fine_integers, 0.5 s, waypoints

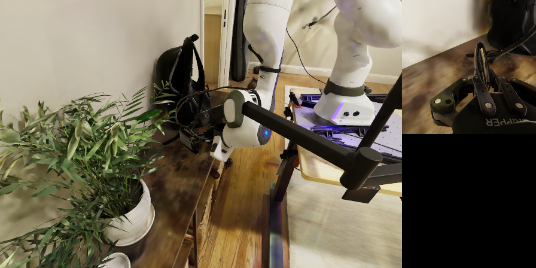R 534 232 129, 73 -42 -54, -54 -84 -9, 22. Camera 340 848 656, 20 -76 -62, -97 -26 0
53409,23165,12877,24712,-7942,13931,2250

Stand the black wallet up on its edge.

53543,24707,8991,25229,-5474,14009,1
